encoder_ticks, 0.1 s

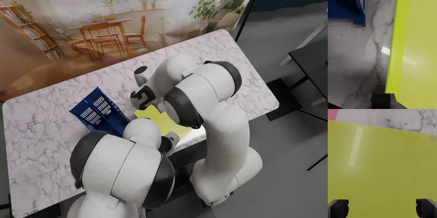R joints 6 30 7 -127 -6 134 137, 444 -118 36, -37 -10 -92, -89 -24 39, 77. L joints -59 25 15 -156 63 187 -90, 192 -68 17, 4 -5 -100, 44 -89 6, 0. Camera 81 -16 986, 33 -14 -93, -38 -92 0
2122,2391,2123,607,1984,3571,3610,77,1377,2333,2218,277,2768,4181,1021,0

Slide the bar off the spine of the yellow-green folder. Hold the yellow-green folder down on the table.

2121,2406,2119,600,1974,3599,3604,78,1290,2343,2253,256,2758,4200,978,0
